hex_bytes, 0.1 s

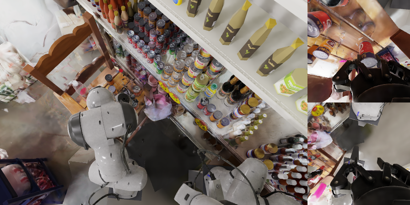R 143 878 -153, -9 100 -1, 13 0 -99, 72. L -293 1216 315, -41 91 3, -7 0 -100, 56. Camera 1335, 0 95 30, 100 0 0

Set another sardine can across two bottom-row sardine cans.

80080080080080080031F7FC7FB7FD800800800D2F
